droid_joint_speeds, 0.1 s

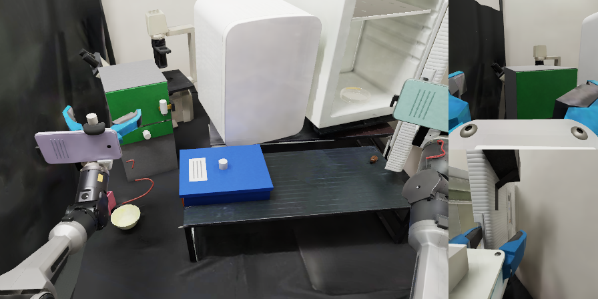R joints -30 49 -47 36 -8 100, 317 -495 428, 76 -63 16, -64 -77 0, 81. L joints -3 85 -50 -5 -43 144, 526 253 333, 96 -4 28, -4 -100 -2, 135. Camera -219 32 744, 79 -9 -61, -12 -99 -1

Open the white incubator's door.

[-0.44, 0.06, 0.03, -0.85, -0.09, 0.86, 0.41, 0.00, 0.00, 0.00, 0.00, 0.00, 0.00, 0.00]
